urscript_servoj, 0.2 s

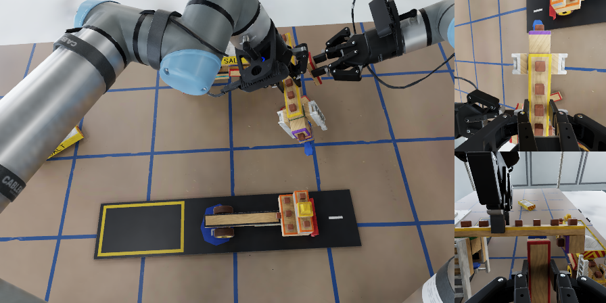R joints 71 -65 85 -79 -33 233, 648 -218 243, 0 89 -46, 100 0 0, 31. L joints -113 -118 -72 -67 64 -207, 584 -145 270, 0 -49 -87, -1 87 -49, 31. Camera 197 -27 807, 40 4 -92, -3 -100 -6
servoj([1.2391, -1.1269, 1.4821, -1.3757, -0.5680, 4.0713]) # right
rq_move(164) # right
servoj([-1.9698, -2.0601, -1.2614, -1.1736, 1.1126, -3.6071]) # left
rq_move(164) # left

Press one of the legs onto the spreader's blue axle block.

servoj([1.2418, -1.1250, 1.4855, -1.3825, -0.5668, 4.0745]) # right
rq_move(255) # right
rq_move(254) # left
